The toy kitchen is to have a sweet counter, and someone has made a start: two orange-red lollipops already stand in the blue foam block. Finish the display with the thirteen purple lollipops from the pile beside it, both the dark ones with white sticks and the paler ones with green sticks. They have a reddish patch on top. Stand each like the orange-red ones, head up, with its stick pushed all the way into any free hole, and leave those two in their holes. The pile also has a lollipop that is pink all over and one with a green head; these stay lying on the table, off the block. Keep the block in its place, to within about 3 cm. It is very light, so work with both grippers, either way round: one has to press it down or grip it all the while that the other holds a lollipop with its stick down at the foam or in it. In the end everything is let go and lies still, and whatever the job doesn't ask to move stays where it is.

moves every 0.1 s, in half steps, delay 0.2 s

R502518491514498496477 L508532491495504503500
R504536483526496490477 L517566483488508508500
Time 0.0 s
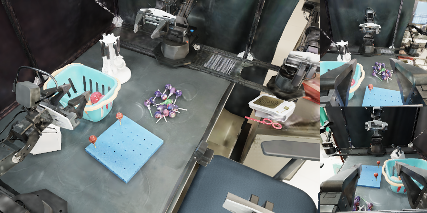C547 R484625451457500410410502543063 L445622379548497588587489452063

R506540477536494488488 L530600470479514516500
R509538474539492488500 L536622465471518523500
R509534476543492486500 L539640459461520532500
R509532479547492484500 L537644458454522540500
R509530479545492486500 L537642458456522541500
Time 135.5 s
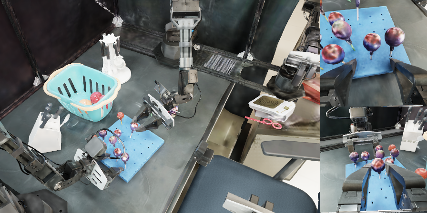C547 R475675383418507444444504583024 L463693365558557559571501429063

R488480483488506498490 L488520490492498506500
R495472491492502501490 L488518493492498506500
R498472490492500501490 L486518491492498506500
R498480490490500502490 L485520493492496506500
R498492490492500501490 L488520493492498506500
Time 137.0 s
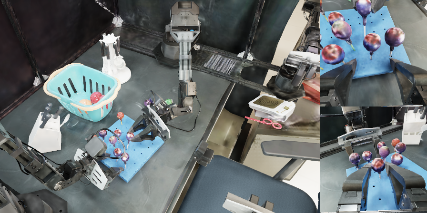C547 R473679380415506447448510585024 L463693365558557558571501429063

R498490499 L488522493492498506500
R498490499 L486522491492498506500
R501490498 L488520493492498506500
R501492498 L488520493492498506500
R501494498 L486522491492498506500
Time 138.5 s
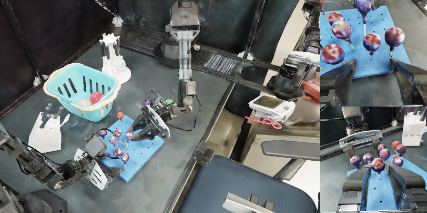C547 R473677379415505447448512585024 L463693365558557559571501429063

L486520491492498506500
R499504502 L488518493492498506500
R497506503500502500490 L486520491492498506500
R497510503 L486520491492498506500
R499514502 L488522493492498506500
R500518500502502501490 L486524491492498506500
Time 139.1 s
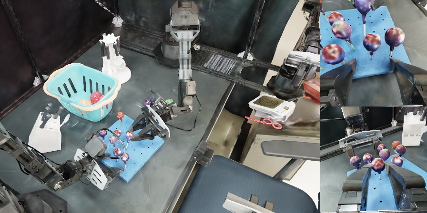C547 R473677379415505447448512585024 L463693365558557559571501429063

R498522499 L488526490492498506500
R497524503 L488522493492498506500
R497526503 L485522493491496508500
R502520504 L486520491491498508500
R502518507504500498490 L486518491492498506500
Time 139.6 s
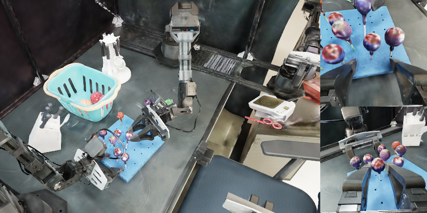C547 R473677379415504448449513585024 L463693365558557559571501429063

R502518507 L486518491492498506500
R499518504 L486520491492498506500
R496522502508500494490 L488522493492498506500
R493524499510498488490 L488524493492498506500
R487522494515500479490 L486526491492498506500
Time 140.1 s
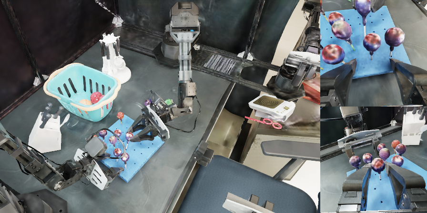C547 R473679379415506448449513585024 L463693365558557559571501429063

R481522492520500470490 L488522493492498506500
R479530493521502468490 L488520493492498506500
R480534496519502467490 L488518493492498506500
R484532500513502477490 L486518491491498508500
R492532504507500488490 L488518493492498506500
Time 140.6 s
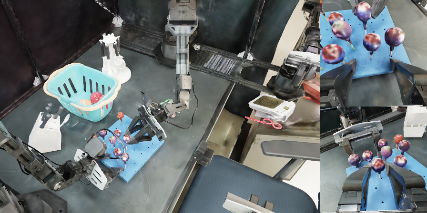C547 R470679376418527450451511586024 L463693365558557559571501429063

R494532508507502495490 L486520491492498506500
R496532507505500497490 L488524493492498506500
R496532507505500497490 L488526493492498506500
R496532507507500498490 L486524491492496506500
R498534509507500498490 L486522491492498506500
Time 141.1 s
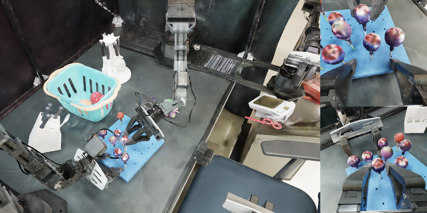C547 R469679376419531450451513586024 L463693365558557559571501429063

R498534509507502498490 L486520491492498506500
R496530507505502497490 L486520491492498506500
R496530507505500497490 L486520491492498506500
R496532507507500498490 L486522491492498506500
R496530507507500498490 L486520491492498506500
R496506507507498498490 L486520491492498506500
R498484509507492498490 L486520491492498506500
R512484517487498525490 L486520491492498506500
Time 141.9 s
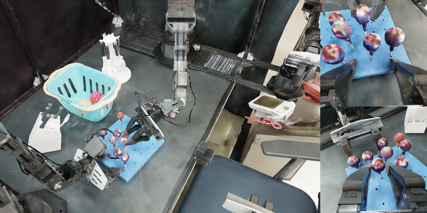C547 R469679376419532450451512586024 L463693365558557559571501429063

R528484523464504553490 L486522491492498506500
R531496515475502547490 L486522491492498506500
R530506504492496525490 L486520491492498506500
R514508501501496508490 L486520491492498506500
R502512504 L486520491492498506500
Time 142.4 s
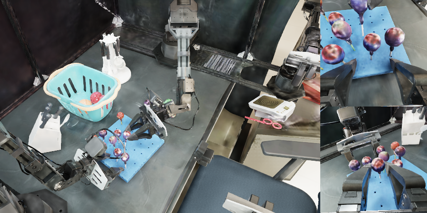C547 R472675378415507448449515585024 L463693365558557559571501429063

R500512503 L486520491492498506500
R501514506 L486520491492498506500
R502512504 L486520491492498506500
R500508503 L486520491492498506500
L486522491492498506500
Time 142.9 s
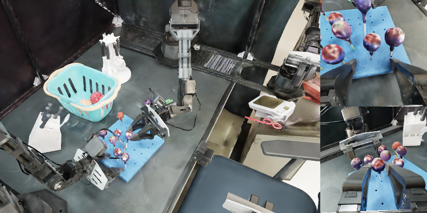C547 R473677379415506447448513585024 L463693365558557559571501429063

L486520491492498506500
L486520491492498506500
L486520491492498506500
L486520491492498506500
L486520491492498506500
L486520491492498506500
L486520491492498506500
L486520491492498506500
L486518491492498506500
L486518491492498506500
L486520491492498506500
L488522493492498506500
L486526491492498506500
L488526493492498506500
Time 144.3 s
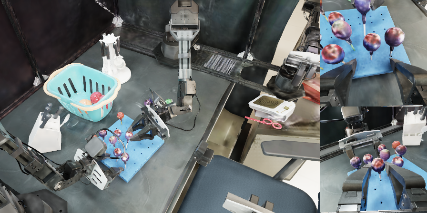C547 R473677379415506447448513585024 L463693365558557559571501429063

L486524491492498506500
L486522491492498506500
L486520491491498508500
R499502502 L486520491491498508500
R497508503 L486520491491498508500
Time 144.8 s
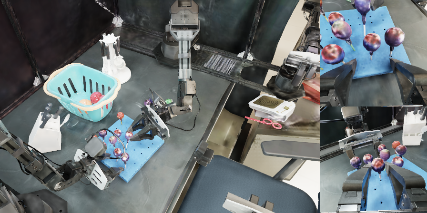C547 R473677379415506447448513585024 L463693365558557559571501429063

R497514503500502500490 L486520491492498506500
R497514500500504503490 L486522491492498506500
R500510500 L485522493492498506500
R498504499 L486524491492498506500
R500500500500500497490 L486522491492498506500
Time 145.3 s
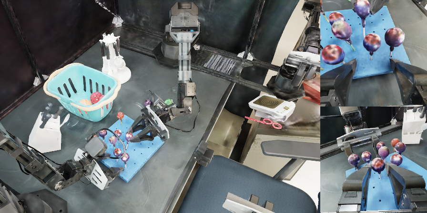C547 R472679380415505448449512585024 L463693365558557558571501429063

R502500501 L486522491492498506500
R502500501501498496490 L486520491492498506500
R500500500 L486520491492498506500
R494502498505500491490 L486518491492498506500
R491508495509500486490 L486518491492498506500
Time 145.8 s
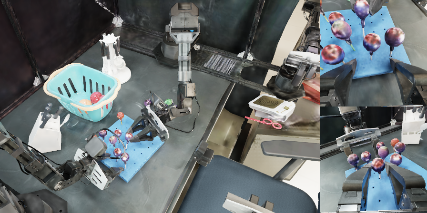C547 R472679380415506448449512585024 L463693365558557559571501429063

R489512491515500476490 L486520491492498506500
R485516487519500467490 L486522491492498506500
R486522486519500464490 L486524491492498506500
R483528489518502466490 L486526491492498506500
R489526494510502475490 L486524491492498506500
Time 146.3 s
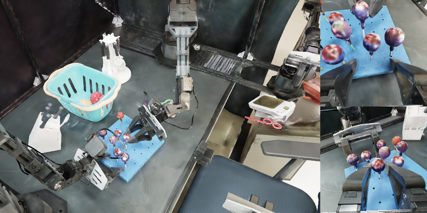C547 R470679377417523449450510586024 L463693365558557558571501429063

R496526499506502484490 L486522491492498506500
R496526502502502491490 L488520493492498506500
R499528504504502493490 L487518494492496506500
R500526503504500495490 L486518491492498506500
R500526503502500494490 L486520491492498506500
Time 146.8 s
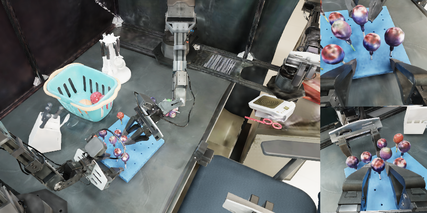C547 R469679376419531450451511587024 L463693365558557559571501429063

R500528503504500493490 L486522491492498506500
R500526503505500494490 L486524491492498506500
R500524503504500495490 L486524491492498506500
R500524503502502494490 L486524491492496506500
R500524503504500495490 L486522491492498506500
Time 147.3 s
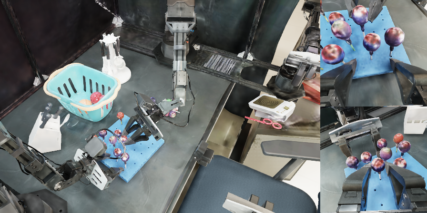C547 R468679376419531450451511587024 L463693365558557559571501429063

R500528503505500494490 L486520491492498506500
R506520508504500495490 L485520493491498508500
R517518511504498495490 L486520491491498508500
R515500513504496495490 L486522491492498506500
R512482510504494495490 L486522491492498506500
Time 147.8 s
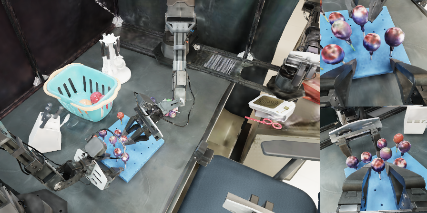C547 R468679377419531450451512587024 L463693365558557559571501429063

R511486509497498510490 L486524491492498506500
R510490510486504527490 L486522491492498506500
R518492507477504538490 L486522491492498506500
R530494504474498541490 L486522491492498506500
R526496500483496527490 L486520491492498506500
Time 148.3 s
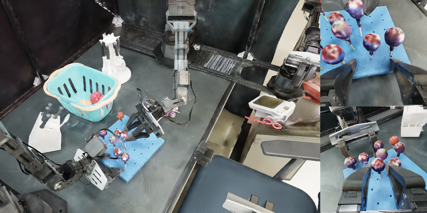C547 R469678379416519450452512587024 L463693365558557559571501429063

R517496498494496513490 L486520491492498506500
R503496500 L486520491492498506500
L486520491492498506500
L486518491492498506500
L486518491492498506500
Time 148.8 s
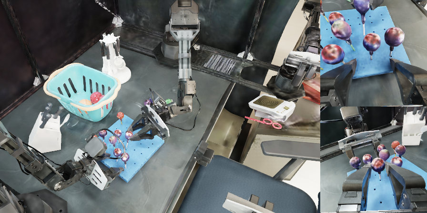C547 R473677379415506447448513585024 L463693365558557559571501429063

L488520493492498506500
R504500498 L486522491492498506500
L486524491492498506500
L486526491492498506500
L486526491492498506500
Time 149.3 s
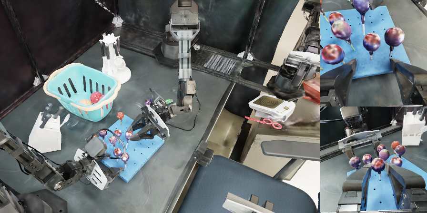C547 R473677380415506448449513585024 L463693365558557559571501429063

L486522491492496506500
L486520491491496508500
L486520491491498508500
L485520493491498508500
L486520491492498506500
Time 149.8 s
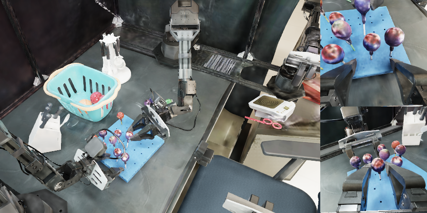C547 R473677379415506447448513585024 L463693365558557559571501430063

L486522491492498506500
L488522493492498506500
R497502500497504503490 L485524493492498506500
R494506501496506505490 L486524491492498506500
R495504496495504503490 L488520493492498506500
R498502496 L486520491492498506500
